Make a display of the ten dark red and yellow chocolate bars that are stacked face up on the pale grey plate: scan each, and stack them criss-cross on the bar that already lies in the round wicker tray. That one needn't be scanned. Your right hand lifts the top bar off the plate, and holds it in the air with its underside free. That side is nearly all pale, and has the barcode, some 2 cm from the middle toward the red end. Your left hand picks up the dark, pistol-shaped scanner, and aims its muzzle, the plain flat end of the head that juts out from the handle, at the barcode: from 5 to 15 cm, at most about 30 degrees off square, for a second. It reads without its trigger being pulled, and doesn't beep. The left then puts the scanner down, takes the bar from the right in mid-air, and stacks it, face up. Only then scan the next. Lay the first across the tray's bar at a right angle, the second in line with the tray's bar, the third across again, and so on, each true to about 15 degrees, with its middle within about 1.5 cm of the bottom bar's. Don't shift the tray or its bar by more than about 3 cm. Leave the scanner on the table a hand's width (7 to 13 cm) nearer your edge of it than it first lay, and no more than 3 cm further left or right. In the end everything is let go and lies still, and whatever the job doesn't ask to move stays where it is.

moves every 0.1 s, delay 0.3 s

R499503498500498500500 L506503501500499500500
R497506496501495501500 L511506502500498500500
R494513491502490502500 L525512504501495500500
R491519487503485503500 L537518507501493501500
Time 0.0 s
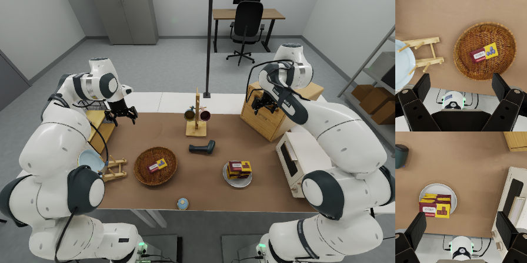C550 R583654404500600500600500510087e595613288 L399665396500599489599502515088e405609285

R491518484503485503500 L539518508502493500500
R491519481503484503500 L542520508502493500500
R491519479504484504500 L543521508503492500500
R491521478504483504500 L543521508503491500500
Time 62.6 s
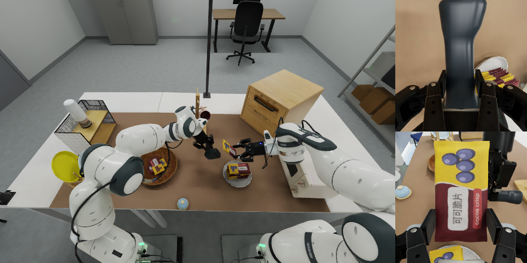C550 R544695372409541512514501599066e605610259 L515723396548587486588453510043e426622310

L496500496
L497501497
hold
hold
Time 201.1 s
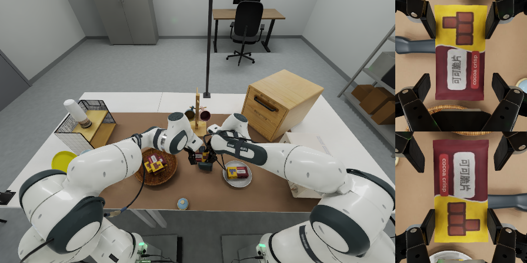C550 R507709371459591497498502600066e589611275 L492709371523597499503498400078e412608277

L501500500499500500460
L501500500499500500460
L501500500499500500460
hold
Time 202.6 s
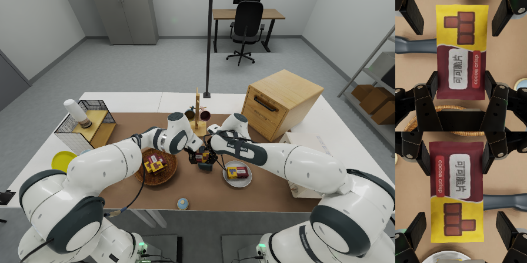C550 R506709372459591498498501600087e589611275 L492709371523597498504497400066e412608277

R501502499
R501502499
hold
hold
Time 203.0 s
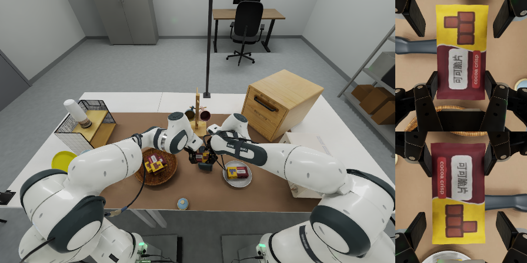C550 R506709371459591498498501600087e589611275 L493709371523597498504497400066e413608278

R503495500 L493500500
R506490501 L487499500
R517489500 L473500499501498500490
R528489498 L460501498501496500490
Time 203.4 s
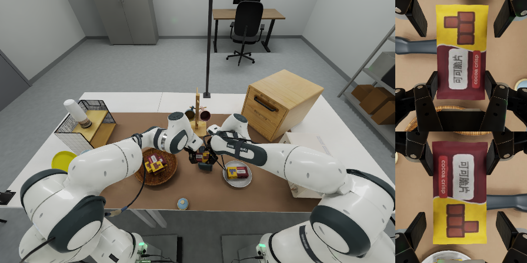C550 R507709371459591498497501600087e589610274 L492709371523597498503497400066e412608278

R528491496 L461501496501496500490
R535500493498500499500 L456503493502494499490
R538508491498500498500 L455504491502492499490
R540514489 L454506491502491499490
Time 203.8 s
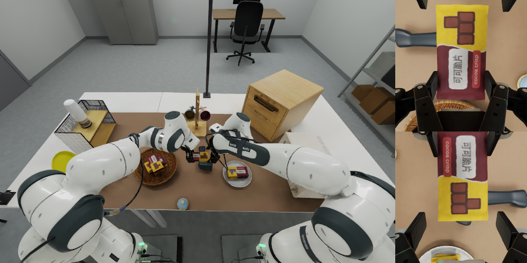C550 R512707372459591499498500600087e590610272 L485710373522597498506497400066e411608277

R543517489 L452507492503490498490
R545518489498499498500 L452508494504489498490
R544518490 L453509495505489498490
R544518490 L453509495505488498490
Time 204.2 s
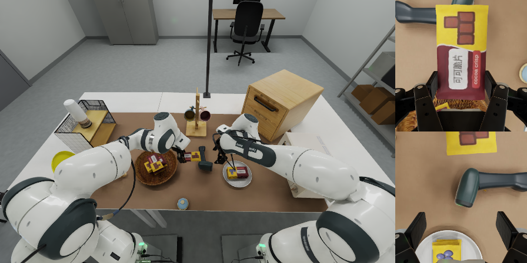C550 R524712371461592499498500600087e592610269 L471712373522598499515496401066e407608272

R544519490500500499500 L453509495505488498490
R543519491 L454509495505488498490
R543519492500500499500 L453509495505488498490
R543519493501500499500 L453509495505489498490
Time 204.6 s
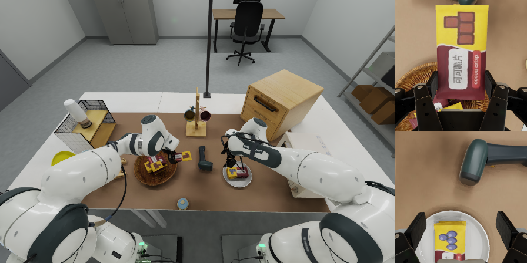C550 R536718369463593497497502600087e593610266 L458714374522597502524497403066e404607267

R543519495501500498500 L454509495505489498490
R543519495 L453510496505489499490
R542520495 L453510496505488499490
R540519495501500499500 L455510496505489499490
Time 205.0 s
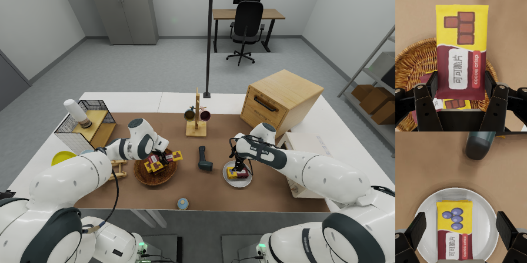C550 R549725366465593497497502600087e595610265 L444717374523597506535497406066e402608263

R533519496 L459511496505490500490
R525517497 L465512496504492500490
R517515499 L471512496504493500490
R513513500500500499500 L476511497504495501490
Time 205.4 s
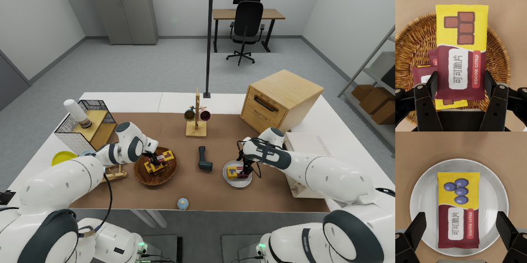C550 R561732365466594497497502600087e596610265 L431720375524597510546497411066e400608260

R508509502 L485507497504496501490
R505510503 L490509497504498501490
R503510504 L493510498504499501490
R502512504 L494511498504499501490
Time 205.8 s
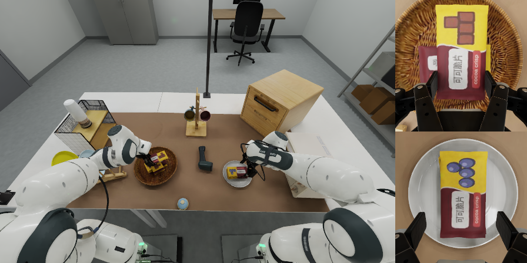C550 R565735363467594497496501600087e596610265 L424723374524597511551498414066e399608260

R501512504 L494512498503499501490
R501512504 L495513499503499501490
R500511504 L495514500503499500490
R499510504 L496513500503499500490
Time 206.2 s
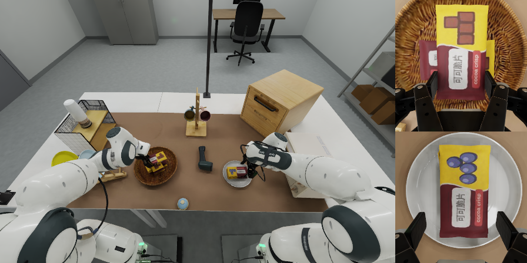C550 R566738363468595497496502600087e596610267 L422724374523596512552498414066e399608260

R498507504 L498510500503499500490
R497504504 L500507500503499500490
R497502504 L501505500503499500490
R496501504 L501504500503499500490
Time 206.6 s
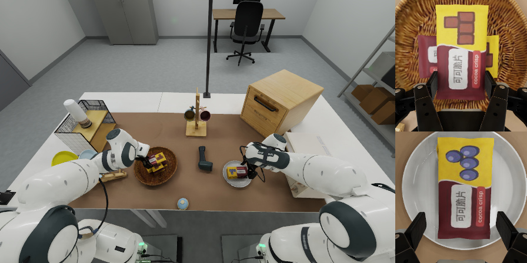C550 R566740363469595497496502600087e596610269 L421727374523597512552499415066e399608261

R497501504 L501504500503499500490
R497501503 L502504499
R498500503 L503502499
R498500503 L503500499
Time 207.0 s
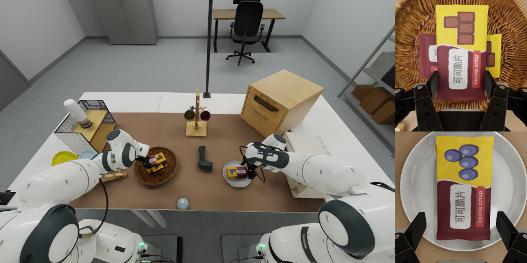C550 R566741363468595497496502600087e596610270 L420728374522597514553500415066e399608261

R498499502 L502499500
R499499502 L501498500
hold
hold
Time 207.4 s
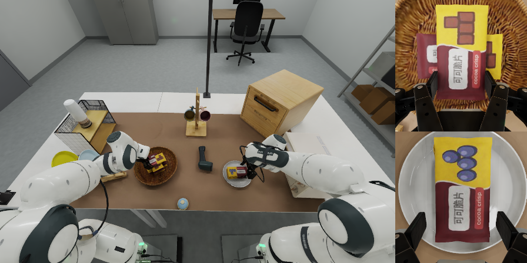C550 R566741364467594497497502600087e596610270 L421729374522596515553501415066e399608261

hold
hold
hold
hold
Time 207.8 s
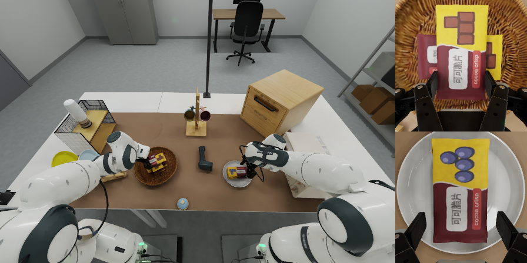C550 R566741364467594497497502600087e596610271 L421728374522596515553501415066e399608261

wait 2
L499501499
L498502499
R500499499 L498503500
L498504500
L498503501
L499503501
R500499498500500500460 L499502502500501500521
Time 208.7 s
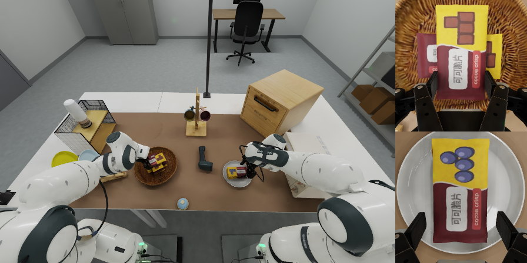C550 R566741364467594497497502600087e596610271 L421729374523596515553501415066e399608261

R500499498500500500460 L499502502500501500521
R500499498500500500460 L499502502500501500521
R500499498500500500460 L499502502500500500515
R500499498500500500460 L500502502
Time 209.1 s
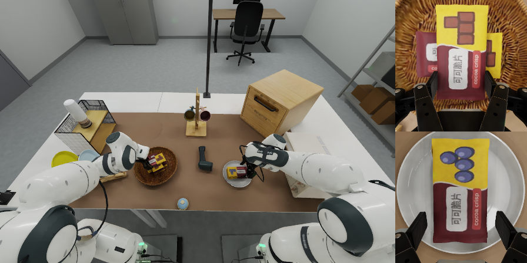C550 R566741364467594497497502600070e596610271 L420729373523596515553501415072e399608261

R500499498500500500460 L500502502
R500499498500500500460 L500502502
L500502502
L499502502
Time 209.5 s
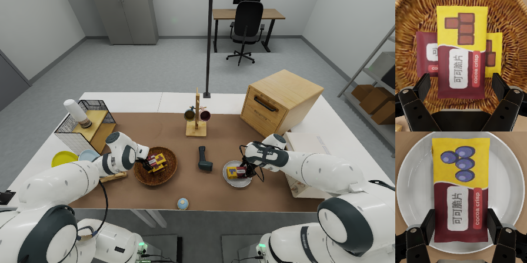C550 R566741364467594497497502600066e596610271 L420729373523596515553500415087e399608261

L500501502
hold
hold
R500491499 L500488500
R500481500 L499478499
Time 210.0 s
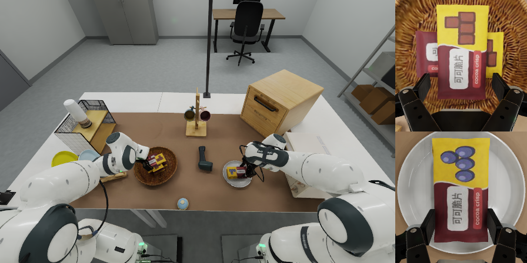C550 R566741364467594497497502600066e596610270 L420730374523596515553501415087e399608262

R498471501501501503490 L512473500498494501500
R496464503501502505490 L524472500496489502500
R495464505500503508490 L536480501495484503500
R492467507500504511490 L540488503494482504500
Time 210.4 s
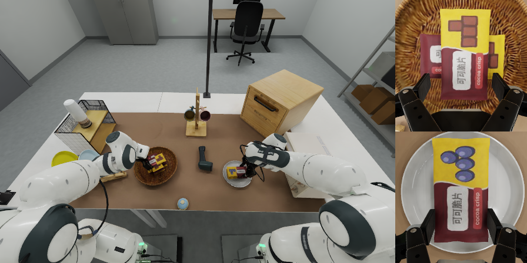C550 R565738363466594497496501600066e596610267 L421727375523596516554501416087e399608261

R491472508500504512490 L540495504493481505500
R493481508500503509490 L526500503493485504500
R492483508500502510490 L525502506493485505500
R489483509500502512490 L527503509493484505500
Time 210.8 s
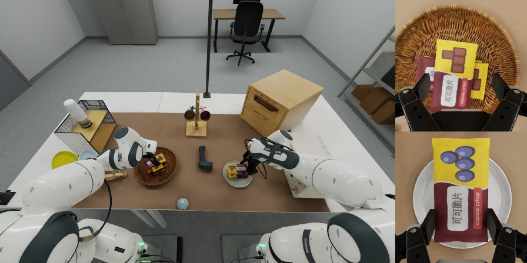C550 R563728364458591499498500600066e598610261 L435722377521596517565499424087e402608261

R487480510500502514490 L533502511493482505500
R490484509501502510490 L525501509494485505500
R490483509501502510490 L526502509494485505500
R489481509501502511490 L527502510493483505500
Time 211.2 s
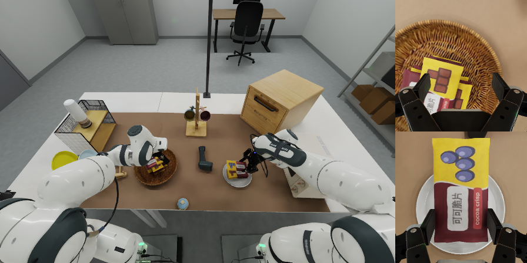C550 R560723364448585500501500600066e599610259 L446722378517597516575497434087e406608265

R487478509501502514490 L532501512493481505500
R491483509501501511490 L523500510494485505500
R491483509501502511490 L525501511494485505500
R490482510500502511490 L526501512494483506500
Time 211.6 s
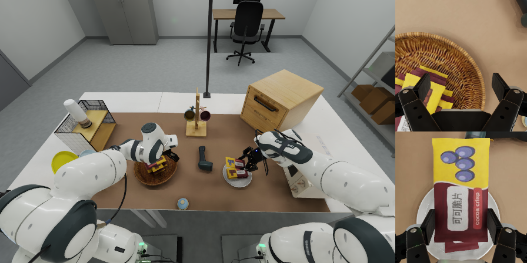C550 R557718365439579503503499600066e600610258 L457723380514598514583496445087e409608272

R488480510500502513490 L532500513494481506500
R491484510501502510490 L524500511495485505500
R492484510501502510490 L526500513495485505500
R491482510501502511490 L528500514494483505500
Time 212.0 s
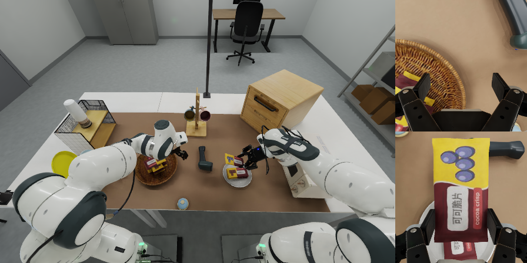C550 R554713366431572504506499600066e601610257 L468723383510599511590496457087e413609279

R489479510501502513490 L534499515494481506500
R492484509501502510490 L526499512495485505500
R492484509501502510490 L529500513495485506500
R491483509500502511490 L530500514495483506500
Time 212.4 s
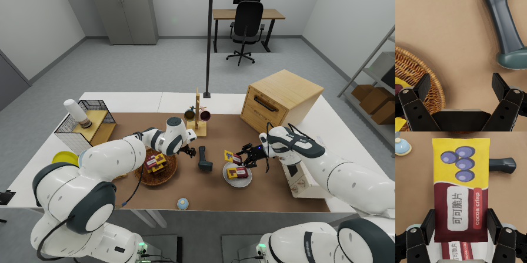C550 R551708367423564507508499600066e602610257 L479724385507599508595495470087e416610287

R490482510500503512490 L533499515495482506500
R493485510500502510490 L528498514497485506500
R494487509501502509490 L524498514497486506500
R495489509501502508490 L519498513497487505500
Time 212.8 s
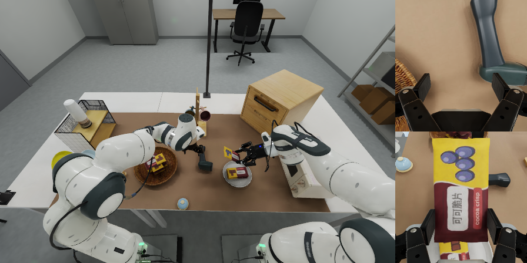C550 R548703368417555509510500600066e603611257 L490724387505600504598496483087e420614296

R495490509501502507490 L515496512498488505500
R496492508500501506490 L512496511498489505500
R497494507500501505490 L508495510499491505500
R498495507500501504490 L505495509499492505500
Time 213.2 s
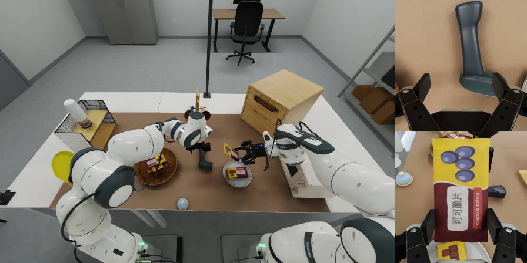C550 R546699369413548511512499599066e603611257 L499725389503600501600497493087e424617303

R498496508500501504490 L503495509499493505500
R498497507500501503490 L502495508500493506500
R499497507500501503490 L501494508500493506500
R499498507500501503490 L501494508500493505500
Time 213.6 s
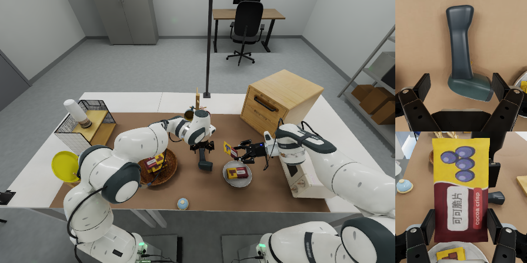C550 R545696370411544511512500599066e604611257 L504726390503600499600497499087e427620306

R499499507 L498494507500494505500
R500500507 L494494507501495505500
R501501507 L492494506501496505500
R501502506 L491494506501496505500
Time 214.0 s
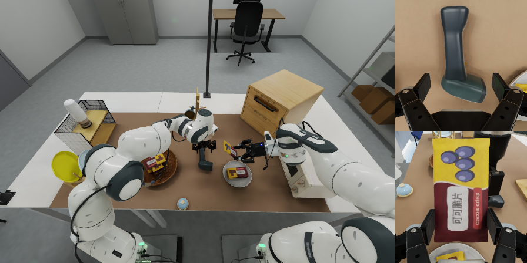C550 R544695370410541512513500599066e604611257 L507726391502600498600498503087e428622308

R501502506 L490493505501497505500
R501502506 L490493505501497505500
R500503506 L492494504501497504500
R500503505 L495496503
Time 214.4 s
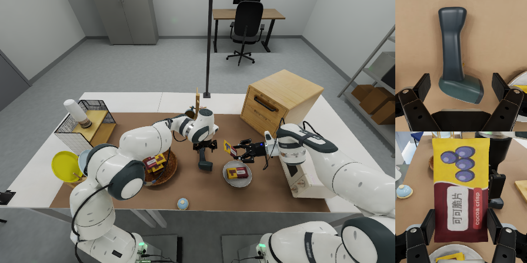C550 R545695370409541512513500599066e604611257 L507726391501600498600499504087e429622309

R499503504 L497498501
R500502502
hold
hold
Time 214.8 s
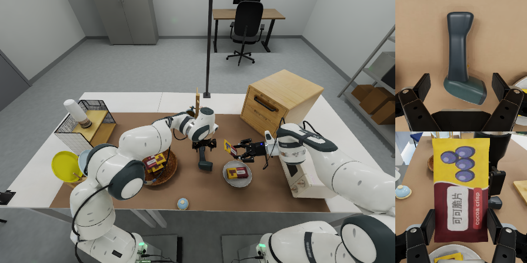C550 R545695371409540512514500599066e604610258 L505724392498600499600502506087e429622309

hold
hold
hold
hold
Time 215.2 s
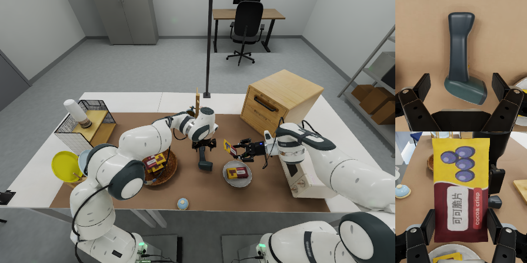C550 R545696372409541512513500599066e604610259 L505724392497600499600503507087e429622309

L498508500500501499487
L496515501500502499487
L495530501500502499487
L494541502
L495544503501503499500
L497547503501502498500
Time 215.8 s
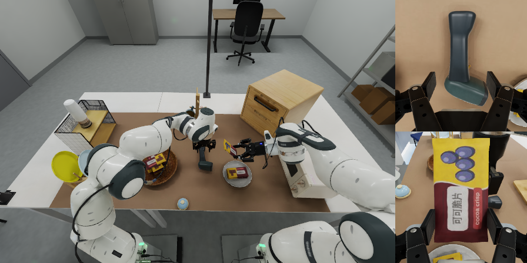C550 R545696372409541512513500599066e604610259 L504728392497600498600504507074e429623311

L499548503502502498500
L500538503502502498500
L500524502502502498460
L501510502502501498460
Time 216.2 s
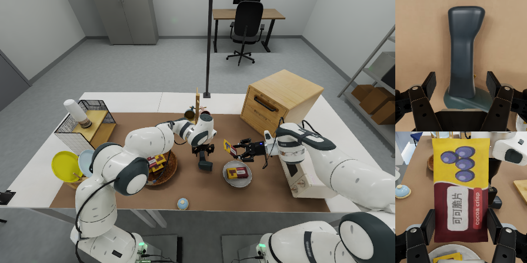C550 R545696372409541512513500599066e604610259 L503740392496600497600504506074e431626314

L501502502503501498460
L501498502503501498460
L500498502503501498460
L500498502503501498460
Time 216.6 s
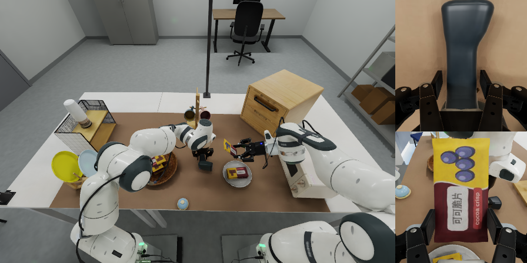C550 R545695372409540512513500599066e604610259 L503747392497600496600504505042e431628316

L499499501502501499460
L498499499
L498499499
L498499499
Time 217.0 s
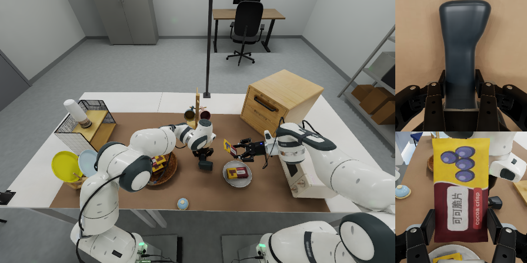C550 R545695372409540512513500599066e604610259 L503747393498600498600502505042e431628316

L498499499
L500489499500501498490
L503478500499501496490
L509469502497500490490
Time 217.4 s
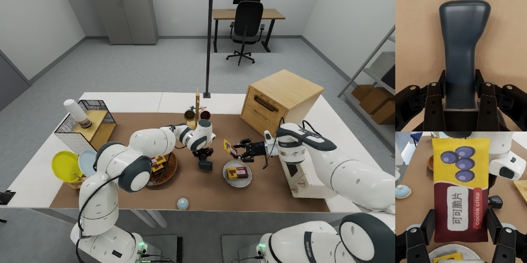C550 R545695372409540512514500599066e604610259 L503747393498600499600502505042e431627316

L514464502494499484490
L517464502492499479490
L519466503491499476490
L522468504491499474490
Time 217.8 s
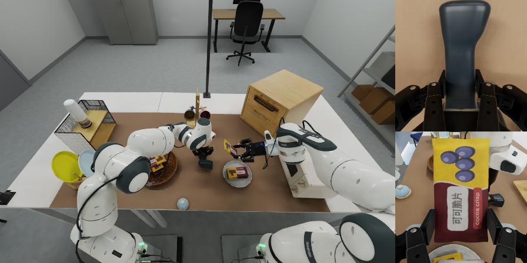C550 R545695372409540512514500599066e604610259 L504741393504600498600496504042e429626314

L524468504491499473490
L525469503492499473490
L525469503492499474490
L522473502494499479490
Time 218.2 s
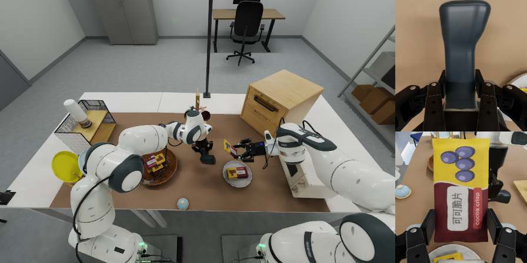C550 R545695372409540512514500599066e604610259 L509732395526596490597475506042e425624314

L519477502495500483490
L516483501496500488490
L514487500497500492490
L512490500497500494490
